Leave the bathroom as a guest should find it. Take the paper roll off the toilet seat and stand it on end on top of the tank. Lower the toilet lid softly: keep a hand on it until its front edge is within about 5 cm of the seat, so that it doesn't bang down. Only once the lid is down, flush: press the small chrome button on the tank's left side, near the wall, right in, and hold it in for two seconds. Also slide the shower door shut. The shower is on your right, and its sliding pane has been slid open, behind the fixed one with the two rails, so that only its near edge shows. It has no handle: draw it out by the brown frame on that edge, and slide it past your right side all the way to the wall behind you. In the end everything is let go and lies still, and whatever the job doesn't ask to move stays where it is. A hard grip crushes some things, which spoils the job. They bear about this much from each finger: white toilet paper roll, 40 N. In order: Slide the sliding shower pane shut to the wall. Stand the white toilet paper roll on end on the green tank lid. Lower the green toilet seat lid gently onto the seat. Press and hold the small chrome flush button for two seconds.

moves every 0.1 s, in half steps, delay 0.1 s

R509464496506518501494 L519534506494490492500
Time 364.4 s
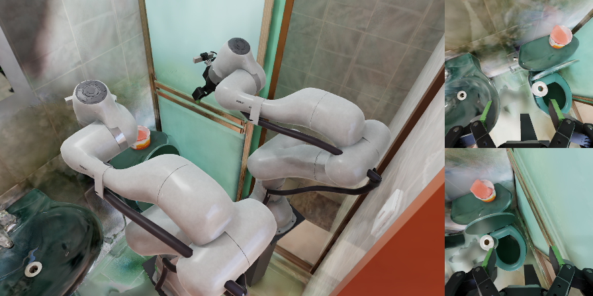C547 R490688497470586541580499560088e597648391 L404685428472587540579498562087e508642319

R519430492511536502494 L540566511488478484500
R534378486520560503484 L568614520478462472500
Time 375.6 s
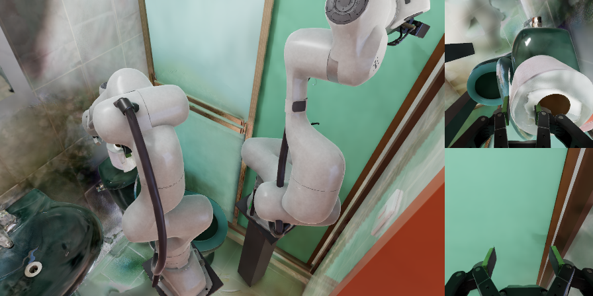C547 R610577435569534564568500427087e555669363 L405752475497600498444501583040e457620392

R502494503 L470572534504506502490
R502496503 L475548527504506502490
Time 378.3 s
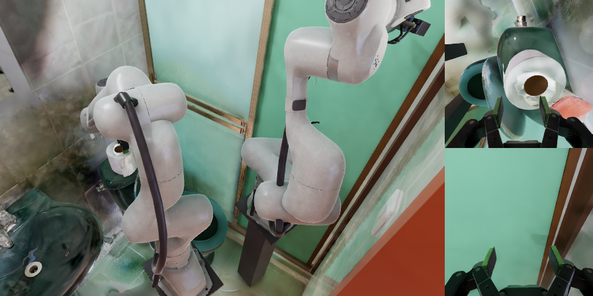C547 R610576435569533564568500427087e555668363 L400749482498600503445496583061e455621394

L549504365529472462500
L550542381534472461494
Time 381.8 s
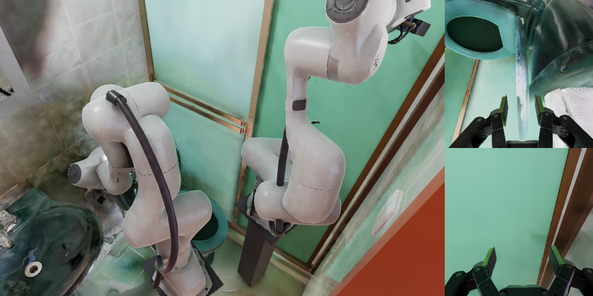C547 R610576435569534564568500427087e555668363 L413778459534578552415502553048e445626400

hold
L506520513
L514540527
L519554533
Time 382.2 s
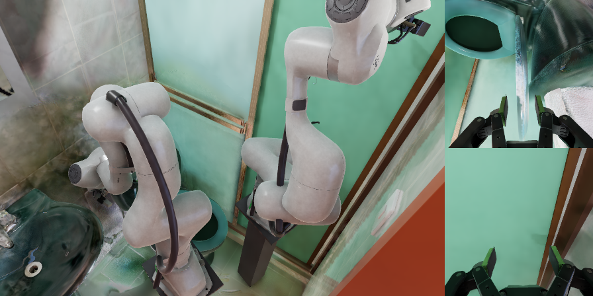C547 R610576435569534564568500427087e555668363 L414778460534578553415501553048e445626401

L520570532
L509570526494502502493
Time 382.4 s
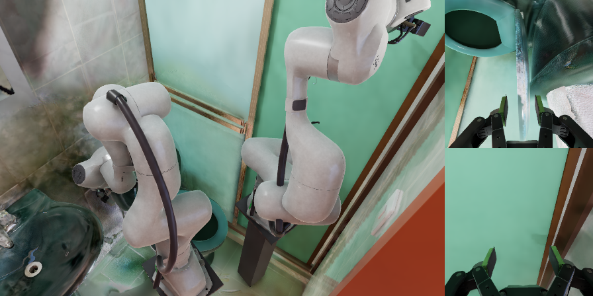C547 R610576435569534564568500427087e555668363 L416779463534577554415501553048e445627402

L499564523494502502493
L493550515495502503484
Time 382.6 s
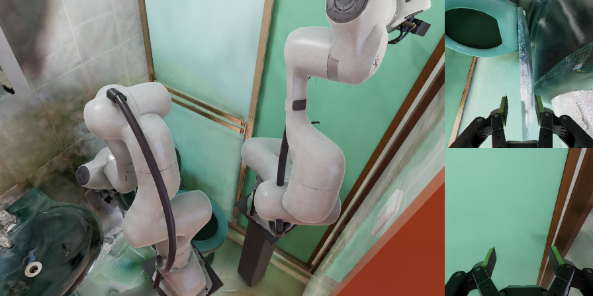C547 R610576435569534564568500427087e555668363 L418782464534577554415501553044e445628405

L493538507496502505490
L504530499499502508491
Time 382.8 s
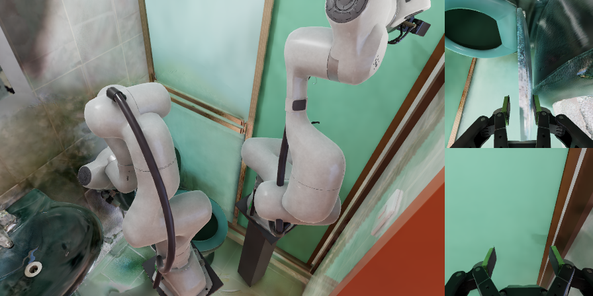C547 R610576435569534564568500427087e555668363 L418784465534577554415501553036e444630406

L517528490501502512500
L538528478504502519500
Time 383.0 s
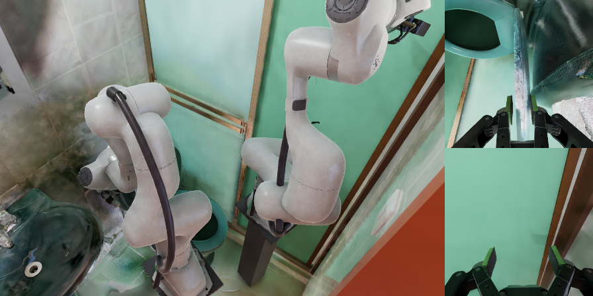C547 R610576435569534564568500427087e555668363 L418785465532577555415498552031e444630407

L556526465506502523500
L569524456509502526500
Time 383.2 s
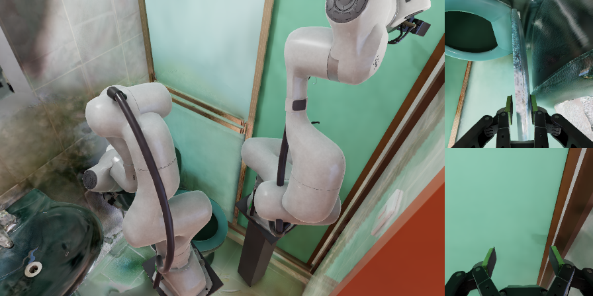C547 R610576435569534564568500427087e555668363 L420786464528577557415493552031e445630407

L576518451510504525500
L571512455511504526500
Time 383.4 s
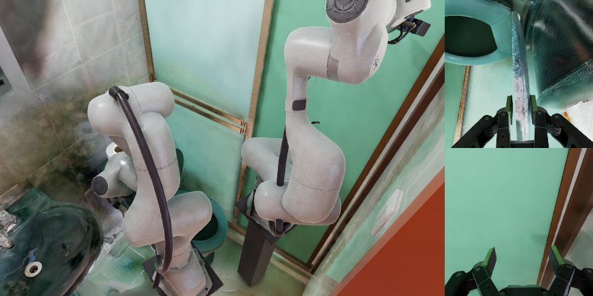C547 R610576435569534564568500427087e555668363 L425789461523577560415486551031e446630408

L564508459514504527500
L562516463517514520509
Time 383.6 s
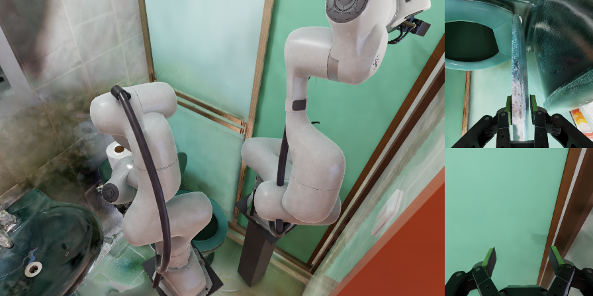C547 R610576435569534564568500427087e555668363 L430790457518577561417478551031e448629408

L562526466518526514509
L557546467516544506517
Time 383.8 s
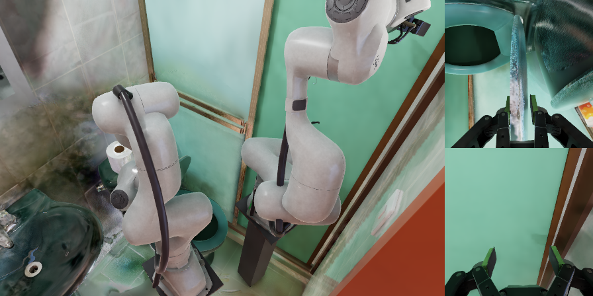C547 R610576435569534564568500427087e555668363 L436791454516576564420471554036e449629408

L551568464514558502509
L546590465508568501518
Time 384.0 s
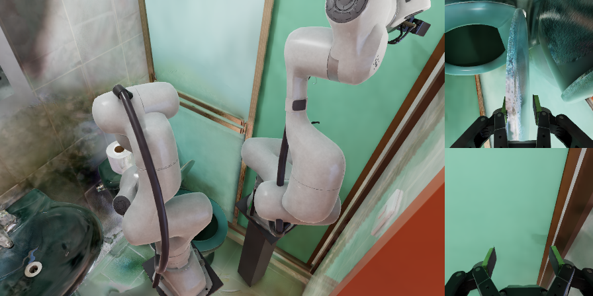C547 R610576435569534564568500427087e555668363 L441793452521573565428467560044e448630409

L544608462505572504510
L542616465506566508515
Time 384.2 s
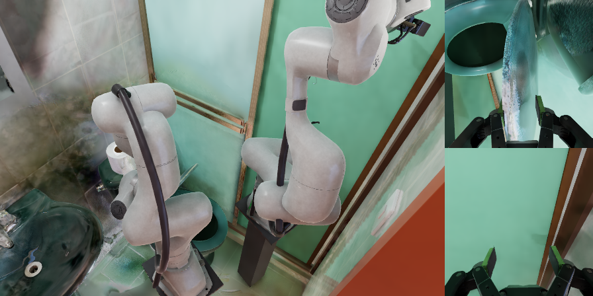C547 R610576435569534564568500427087e555668363 L446796449531572563439464571054e446634413

L544616469509558513506
L548616471514552510511
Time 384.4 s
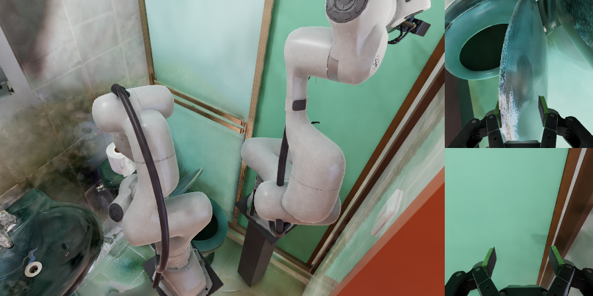C547 R610576435569534564568500427087e555668363 L449803446538572559452461579061e443640419

L555614471516552506506
L554614476519552499510
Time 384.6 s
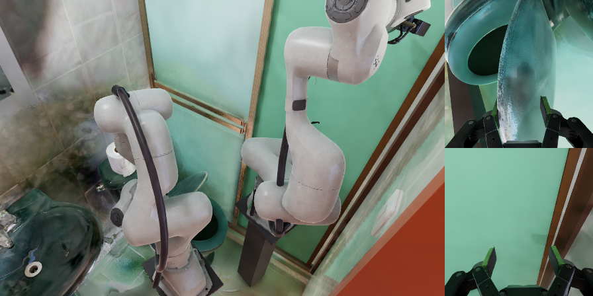C547 R610576435569534564568500427087e555668363 L453809443542571556463456582067e441646425

L550614477521552495505
L543616482523548494508
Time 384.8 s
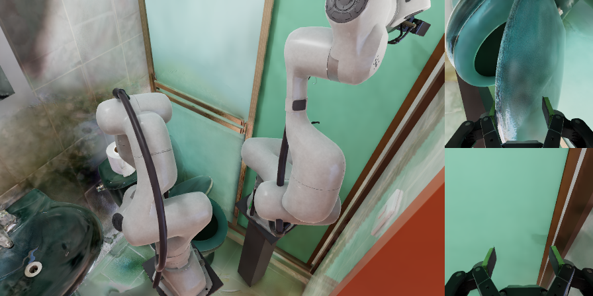C547 R610576435569534564568500427087e555668363 L458815440548569554474452584072e440654429

L542616483522544497500
L537614486522538499505
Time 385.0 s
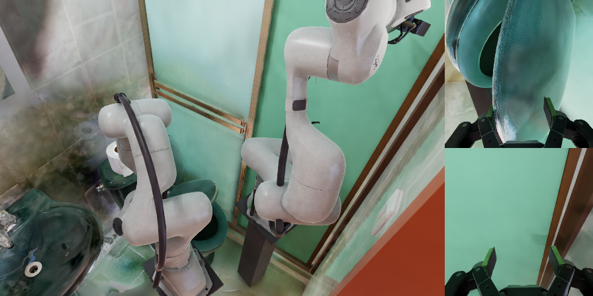C547 R610576435569534564568500427087e555668363 L462822438554566551484448584076e438663434

L534610486521532502500
L527602490520528503500
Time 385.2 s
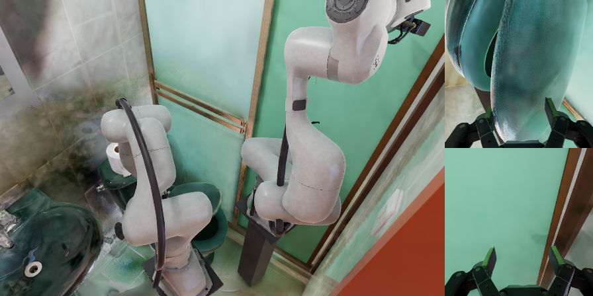C547 R610576435569534564568500427087e555668363 L466829436558565549493444583079e437672437

L521594495520524503500
L512582499517520503500
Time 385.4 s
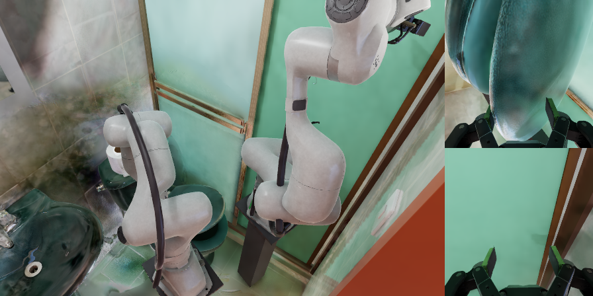C547 R610576435569534564568500427087e555668363 L468835434561564547500441581080e437679439

L506572501517516503500
L501560504514514502500
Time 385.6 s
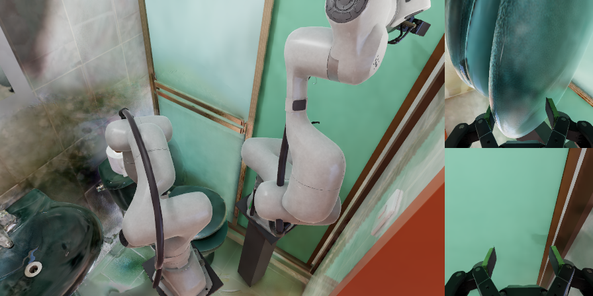C547 R610576435569534564568500427087e555668363 L470841433562564546506438578080e436685440

L499552506514510502500
L498544504514510502500
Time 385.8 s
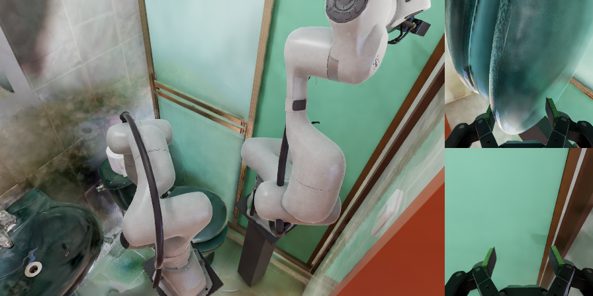C547 R610576435569534564568500427087e555668363 L471844432563564545510436577080e436689441

L498540504514510502500
L496530505510506500500
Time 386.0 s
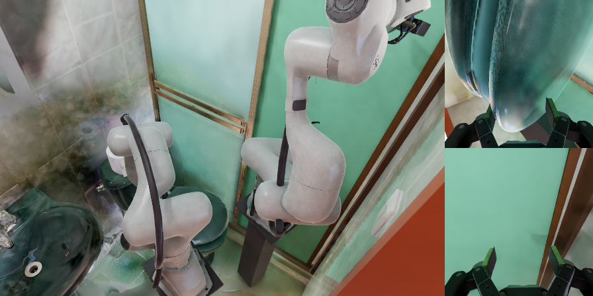C547 R610576435569534564568500427087e555668363 L471847432563564544513435575080e436692441

L496520508509502499500
L497512510506500498500
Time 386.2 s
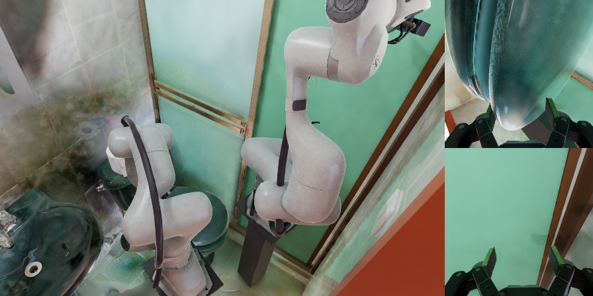C547 R610576435569534564568500427087e555668363 L471849431563564544516434573080e436694441

L497508510505498497500
L495506511505498497500
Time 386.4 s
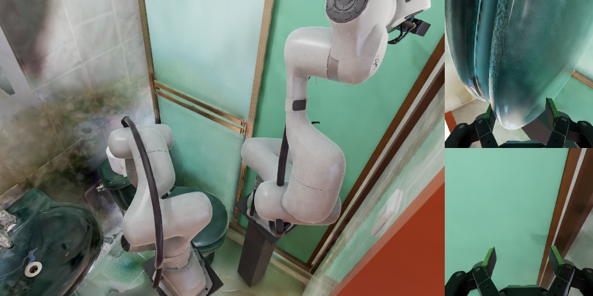C547 R610576435569534564568500427087e555668363 L471849431563564544516434573080e436694441

L495506511505498497500
L495506511505498497500
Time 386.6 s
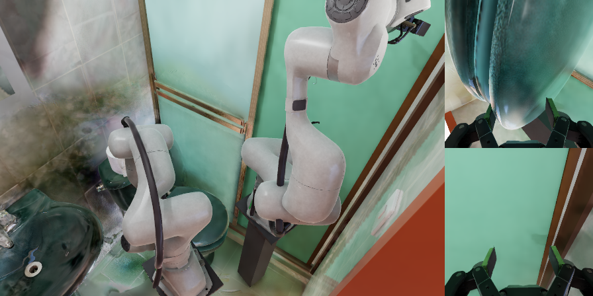C547 R610576435569534564568500427087e555668363 L471850431563564544516434573080e436695441

L495504511
L495502511
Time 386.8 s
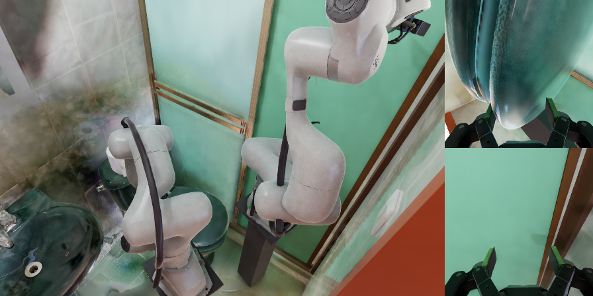C547 R610576435569534564568500427087e555668363 L471850431563563545515433573080e436696441

L495498511
L495496511
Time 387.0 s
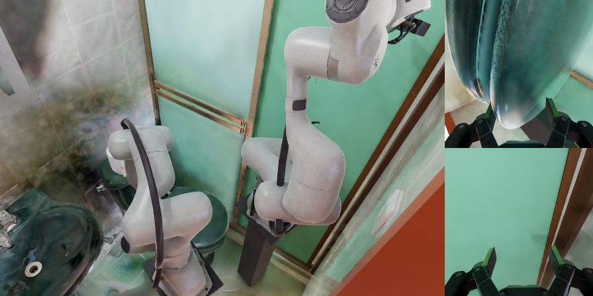C547 R610576435569534564568500427087e555668363 L471851431563563545515433573080e436696441

L495494511
L495494511
L494500509
L493504507
L491506501
L488508496
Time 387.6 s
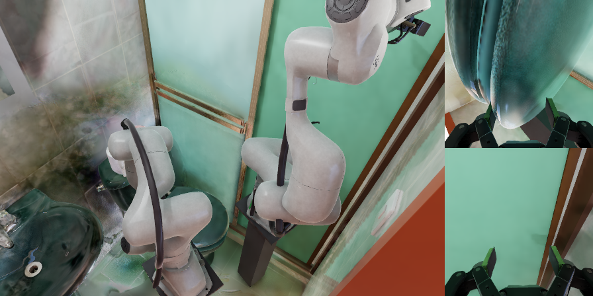C547 R610576435569534564568500427087e555668363 L471851431564563545515433572080e436697441

L483506490497500500500
L480504485494502502500
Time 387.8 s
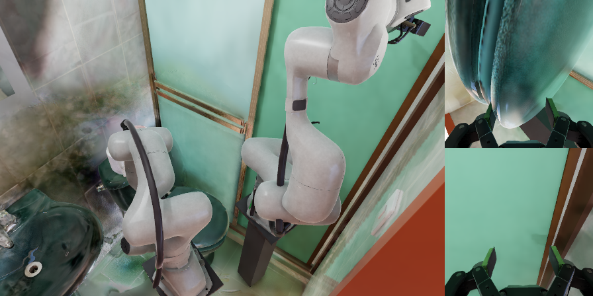C547 R610576435569534564568500427087e555668363 L471852431563562546515432572080e435698440

L477504475488502504500
L477504467483504504500
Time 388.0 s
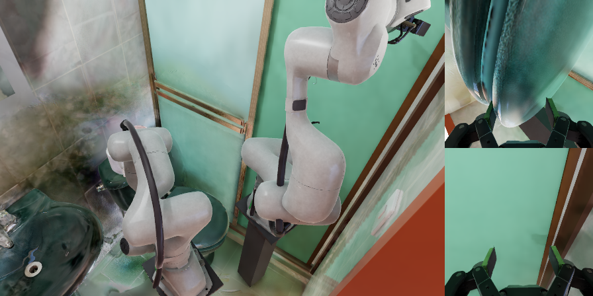C547 R610576435569534564568500427087e555668363 L469852431563563546515433572080e435698440

L479504461475504506500
L483502458469506505500
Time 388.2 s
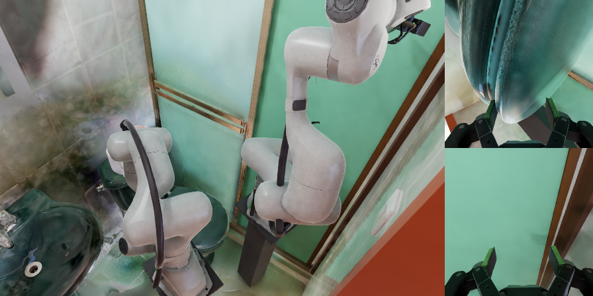C547 R610576435569534564568500427087e555668363 L467853430562565545516434573080e435698440

L481466469467494506500
L479430478467484509500
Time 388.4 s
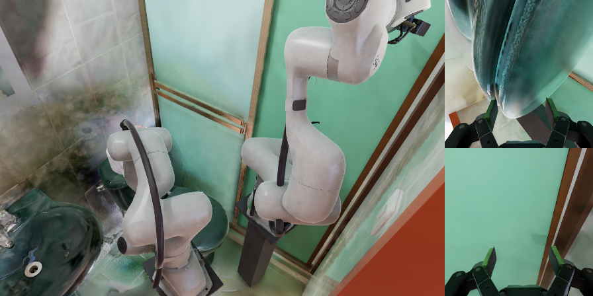C547 R610576435569534564568500427087e555668363 L465854429561567543516437576080e435697440

L463400507464470515500
L450380533462458519500
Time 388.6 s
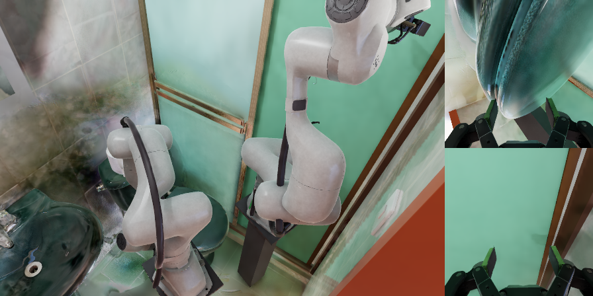C547 R610576435569534564568500427087e555668363 L462852430557571542514441580080e436692440

L437368560461448521487
L434364576459444522487
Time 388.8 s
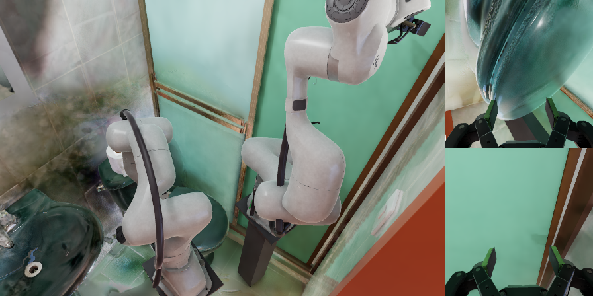C547 R610576435569534564568500427087e555668363 L456845435548576543507448585079e438682440

L435358568461436518479
L437358552462432512491
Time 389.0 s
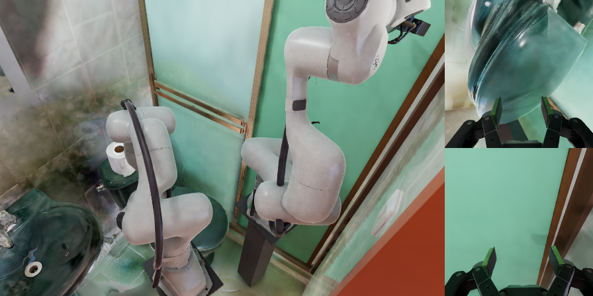C547 R610576435569534564568500427087e555668363 L449837444537582543497454589067e441670438

L445362522469420495486
L447370501478410479494
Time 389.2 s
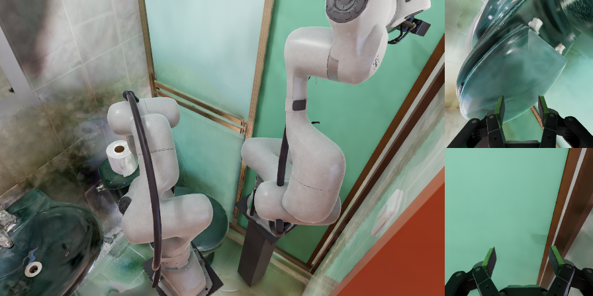C547 R610576435569534564568500427087e555668363 L443827451527586543482461590058e445658434

L446374479485402469488
L441376468489398464494
